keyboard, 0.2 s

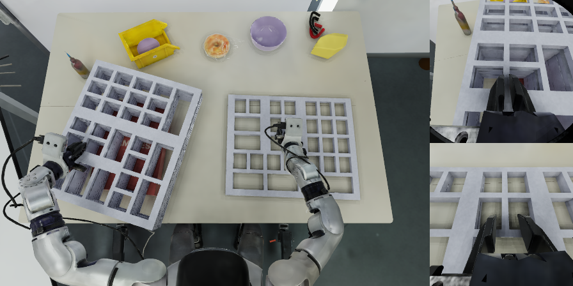R 230 859 282, 1 62 78, 100 1 -2, 34. L -387 736 193, 24 63 74, 95 -2 -30, 8. Camera 880, -1 97 26, 100 1 0

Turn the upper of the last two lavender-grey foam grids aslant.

R> a3 w5 x15 L> f6 x8
